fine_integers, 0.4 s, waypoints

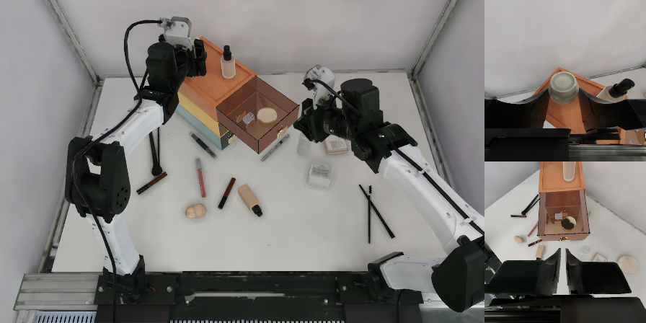R 336 -109 270, 64 63 -44, 68 -73 -4, 10. L 575 163 278, 97 -24 -9, -24 -97 0, 60. Camera -173 7 949, 51 3 -86, 0 -100 -3
33608,-10898,26971,-22014,-8391,-13541,964,57479,16321,27846,21941,-2635,19999,6044

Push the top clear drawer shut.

32908,-11141,22063,-20304,-8794,-15337,948,57475,16316,27839,21946,-2726,20064,4518
